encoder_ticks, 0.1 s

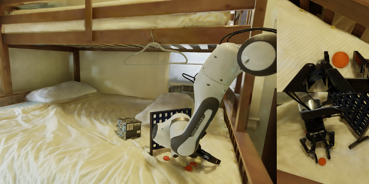R joints 4 49 -5 -102 -45 101 -35, 464 -197 105, -50 -73 -47, -86 49 16, 48. Camera 189 596 572, 71 -68 -19, -69 -72 4
2091,2600,1986,882,1532,3197,1644,48

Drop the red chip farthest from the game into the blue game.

2082,2596,1988,873,1535,3218,1649,7
